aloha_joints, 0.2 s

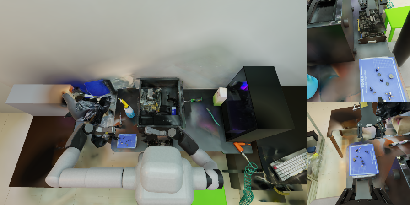R joints 11 20 -43 -121 2 55 49, 246 133 173, 0 82 -57, 99 -9 -14, 23. L joints 14 88 19 -92 -31 -24 -58, 300 331 102, 8 -65 -76, -99 2 -12, 70. Camera 33 35 1282, 41 2 -91, 1 -100 -2
[0.240, 1.544, 0.338, -1.607, -0.535, -0.418, -1.005, 1.00, 0.187, 0.350, -0.745, -2.112, 0.043, 0.955, 0.853, 0.33]

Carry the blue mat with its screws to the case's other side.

[0.240, 1.544, 0.338, -1.607, -0.535, -0.418, -1.005, 1.00, 0.194, 0.317, -0.802, -2.077, 0.016, 0.950, 0.835, 0.31]
